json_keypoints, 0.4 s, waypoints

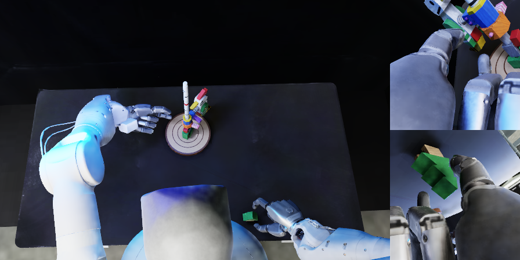R 213 -208 49, 1 50 -87, -100 2 0, 47, tips -51 -67 203, -50 -125 203, -26 -75 100, -5 -78 94, 13 -85 83. L 545 85 141, -6 -100 -2, 0 2 -100, 32, tips -44 76 196, -44 115 197, -25 76 99, -4 79 94, 15 84 84. Camera 67 -8 1231, 36 0 -93, -1 -100 -1
{"right": {"points": [212.0, -267.5, 153.0, 246.9, -208.6, 48.9, 179.8, -207.6, 48.6], "thumb": [-51.0, -66.5, 202.8], "index": [-49.6, -125.0, 203.0], "middle": [-25.7, -75.5, 100.0], "ring": [-4.7, -78.0, 93.8], "little": [13.4, -84.8, 83.4]}, "left": {"points": [552.1, 205.2, 143.4, 544.6, 85.9, 115.4, 544.7, 85.0, 167.2], "thumb": [-44.3, 75.6, 196.5], "index": [-43.6, 115.0, 197.0], "middle": [-24.5, 76.5, 99.5], "ring": [-4.3, 78.6, 94.1], "little": [14.8, 84.2, 84.0]}}

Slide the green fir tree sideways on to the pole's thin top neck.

{"right": {"points": [219.3, -248.3, 113.9, 245.5, -188.1, 9.5, 187.9, -190.1, 9.8], "thumb": [-48.8, -71.3, 201.9], "index": [-47.3, -119.2, 202.2], "middle": [-25.7, -75.4, 100.1], "little": [13.4, -84.9, 83.4]}, "left": {"points": [552.0, 205.2, 143.2, 544.6, 85.9, 114.2, 544.7, 85.0, 168.3], "thumb": [-44.0, 76.4, 196.2], "index": [-43.4, 114.3, 196.8]}}
